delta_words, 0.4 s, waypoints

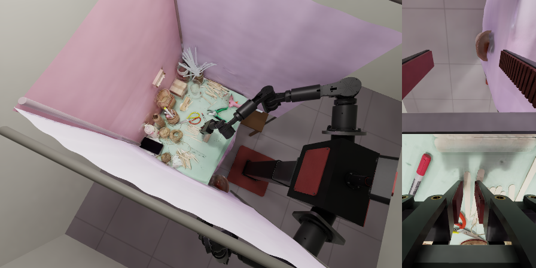R 16 1207 272, -28 95 13, -45 -1 -89, 17. L 34 1052 -315, 1 100 -2, 40 1 91, 86. Camera 1232, 1 98 19, 100 -1 0

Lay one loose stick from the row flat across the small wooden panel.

R left 1 down 4 away 5 tipaway 0 open 2 L left 1 up 1 away 2 tipaway 0
